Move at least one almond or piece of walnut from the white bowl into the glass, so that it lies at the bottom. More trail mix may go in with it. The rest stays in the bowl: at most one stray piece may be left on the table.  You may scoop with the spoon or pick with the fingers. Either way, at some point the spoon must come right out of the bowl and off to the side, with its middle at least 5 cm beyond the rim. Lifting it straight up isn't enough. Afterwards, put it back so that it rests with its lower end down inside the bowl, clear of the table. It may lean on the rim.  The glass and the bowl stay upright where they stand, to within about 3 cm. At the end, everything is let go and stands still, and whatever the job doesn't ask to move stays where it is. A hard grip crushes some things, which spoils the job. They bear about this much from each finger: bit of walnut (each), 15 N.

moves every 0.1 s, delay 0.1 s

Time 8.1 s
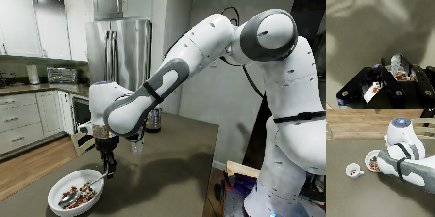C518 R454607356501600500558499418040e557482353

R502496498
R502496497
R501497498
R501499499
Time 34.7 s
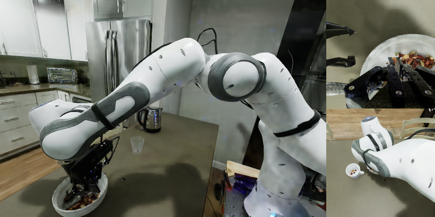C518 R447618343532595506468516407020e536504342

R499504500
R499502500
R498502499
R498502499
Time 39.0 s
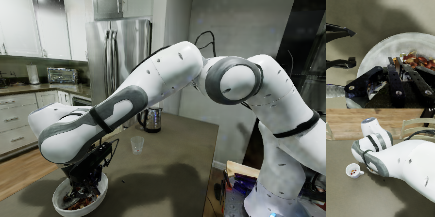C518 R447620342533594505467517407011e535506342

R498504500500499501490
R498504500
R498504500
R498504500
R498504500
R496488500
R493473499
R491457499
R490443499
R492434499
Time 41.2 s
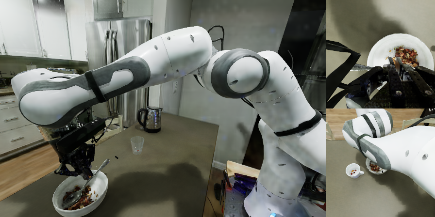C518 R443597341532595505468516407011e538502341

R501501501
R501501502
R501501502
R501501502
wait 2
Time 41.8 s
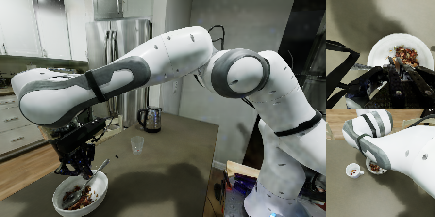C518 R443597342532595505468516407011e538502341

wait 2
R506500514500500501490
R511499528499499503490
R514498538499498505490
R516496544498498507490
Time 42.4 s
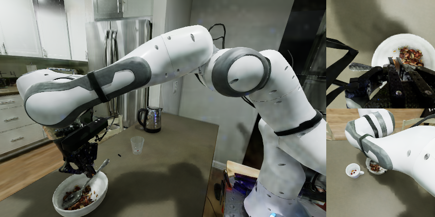C518 R445598349531595506469516406011e540499343

R519495546498498507490
R520494543498498507490
R520495542498498508490
R520495541498497508490
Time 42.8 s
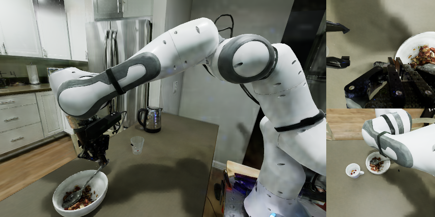C518 R450597363526597505470513406011e546491348

R519496539498497508490
R519496540498497508490
R518496540498497508490
R517496539498497508490
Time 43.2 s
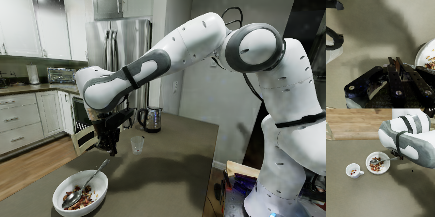C518 R455596375521598504471510405011e552486351

R516495539498497508490
R515495539498498508490
R514495537498498509490
R514495537497498509490
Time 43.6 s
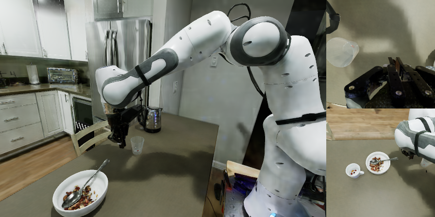C518 R461595389516599504473508404011e557482355

R514495538497498509490
R513495537497498509490
R512495538498497509490
R512495539498497509490
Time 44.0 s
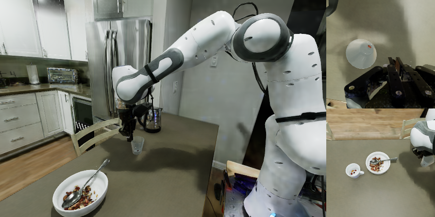C518 R466595402510600502475505403011e561480358

R511496538498497509490
R509507533498498508490
R506517529498498507490
R501517517499499506490
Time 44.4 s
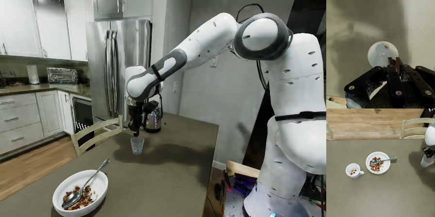C518 R472596414504600501477502403011e564478361

R496523508499499505490
R492525502499499504490
R490527500499499503490
R489521500500500503490
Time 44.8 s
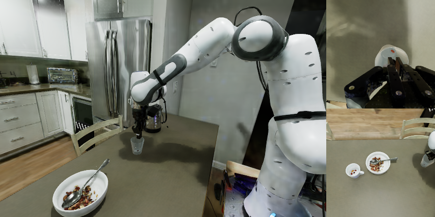C518 R474602415503600500478501403011e564479363

R488518501500500503490
R488515501500500503490
R488514500500500503490
R488514500500500504490
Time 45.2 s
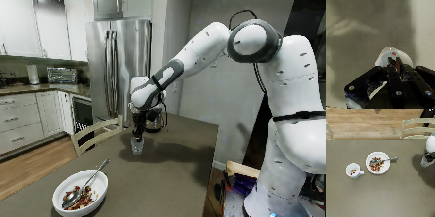C518 R474607416503600501478501403011e561481364

R488513500499500504490
R488513499499500503490
R488513499499500503490
R488511500500500503490
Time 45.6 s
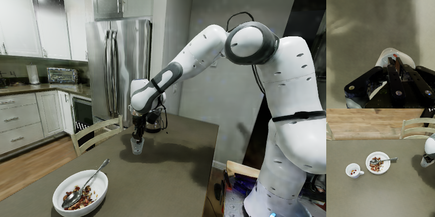C518 R474610416503600500478501403011e560482364

R487508500500500504490
R488505499499500504490
R488503499499500503490
R488503499499500503490
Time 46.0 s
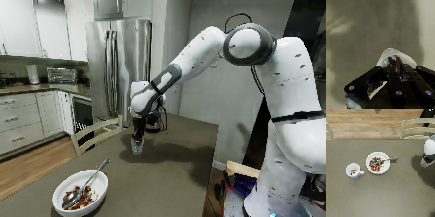C518 R473611416503600500477501403011e559483364

R488503499499500503490
R490503500
R493502501
R495501503
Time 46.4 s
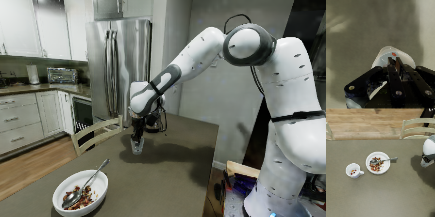C518 R472612415501600500477500403011e559483365

R496500503
R497499502
hold
hold
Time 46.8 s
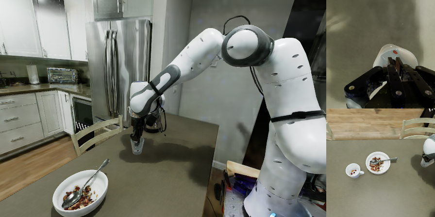C518 R470612416500600500477500403011e559484366

hold
hold
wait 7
R501500499500500500514
R501500499500500500509
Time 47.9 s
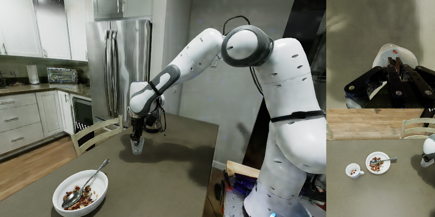C518 R470612416500600500477500403015e559484366

R501500499500500500509
R501500499
R501500499
R501500499
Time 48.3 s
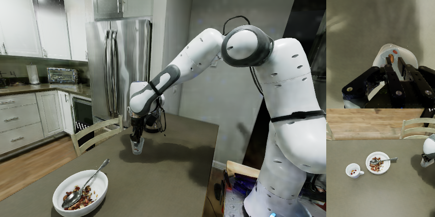C518 R470612416500600500477500403020e559483365

R501500499
R501500499
R501500500
R501500500
R501500500
R501477499
R501455499
R500433500
R500419501
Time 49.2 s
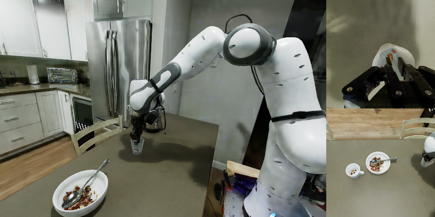C518 R470605415500600499478499403020e562481364

R501438502
R503463503
R503487504
R503500504
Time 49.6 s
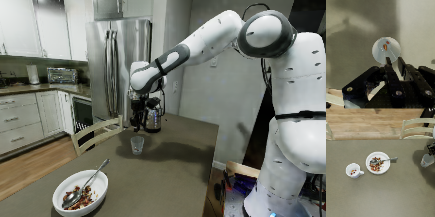C518 R470589414499600498478498402020e568477362

R502504505
R502503505
R501502505
R501501504
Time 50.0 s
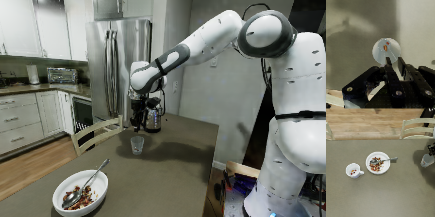C518 R471590415500600498478498403020e568477362

R500499503
R499499502
R498499501
R498499500
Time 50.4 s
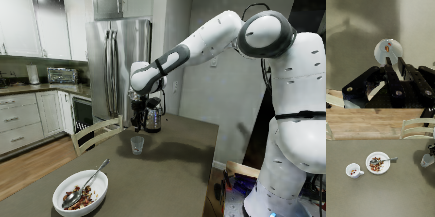C518 R471590416500600499478499402020e567477362

R498499500
R498499501
R498499501
R499499501
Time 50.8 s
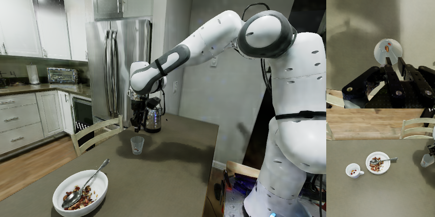C518 R471589415500600500478500403020e567477361

hold
hold
hold
hold
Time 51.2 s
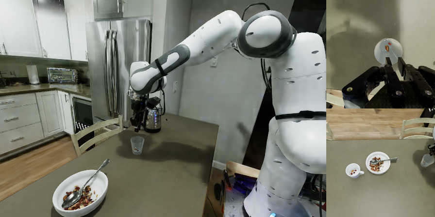C518 R471589416500600500477500403020e567477361

hold
hold
hold
hold
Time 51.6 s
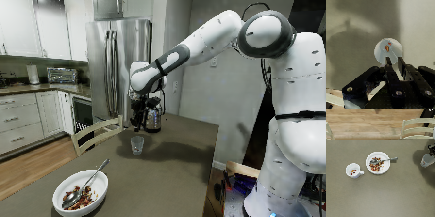C518 R471589416500600500477500403020e567477361

hold
hold
hold
hold
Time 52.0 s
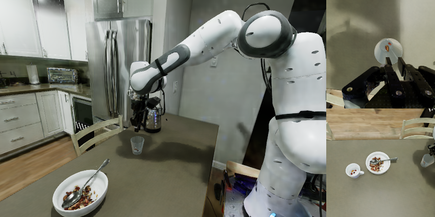C518 R471589416500600500477500403020e567477361

done
